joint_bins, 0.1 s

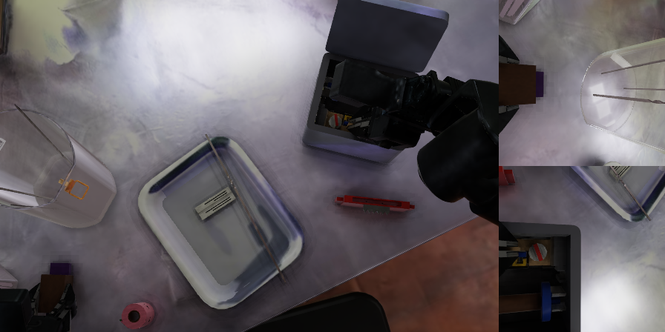R joints -12 -39 33 -120 18 72 62, 395 -203 100, 19 32 -93, 87 -49 1, 4. L joints 47 38 10 -126 31 36 -2, 273 323 32, 62 -19 -76, -29 -96 0, 37. Camera 206 25 1006, 19 -5 -98, -26 -97 0

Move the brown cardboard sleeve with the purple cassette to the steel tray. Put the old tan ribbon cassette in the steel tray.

128 128 128 128 128 128 128 0 128 128 128 128 128 128 128 0
